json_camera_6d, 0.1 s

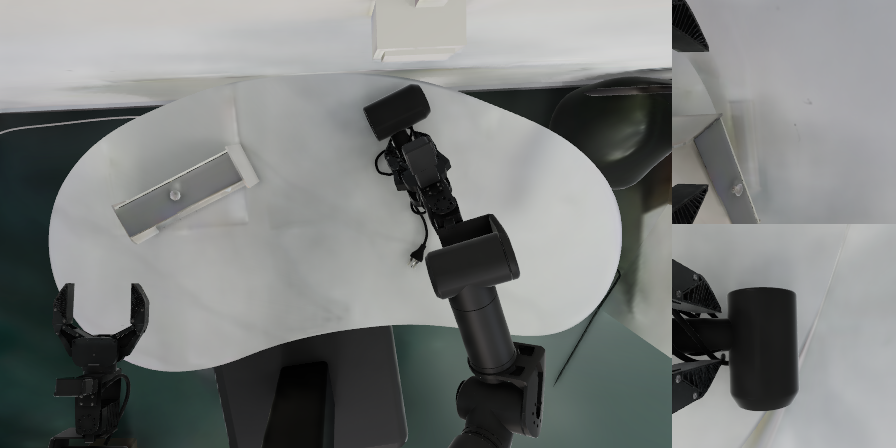R 137 -158 1095, -22 -63 75, 91 -41 -8, 44. L -406 86 991, 0 -100 9, 100 1 3, 108. Camera 1166, -1 17 -99
{"right": {"position": [0.137, -0.158, 1.095], "rotation": [-0.352, -0.664, -0.660, 0.910, -0.407, -0.076], "gripper": 0.044}, "left": {"position": [-0.406, 0.086, 0.991], "rotation": [0.034, -0.088, -0.996, 0.999, 0.005, 0.033], "gripper": 0.108}}

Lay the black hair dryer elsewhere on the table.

{"right": {"position": [0.138, -0.158, 1.094], "rotation": [-0.351, -0.662, -0.663, 0.910, -0.408, -0.075], "gripper": 0.000}, "left": {"position": [-0.406, 0.086, 0.991], "rotation": [0.034, -0.088, -0.996, 0.999, 0.005, 0.033], "gripper": 0.108}}
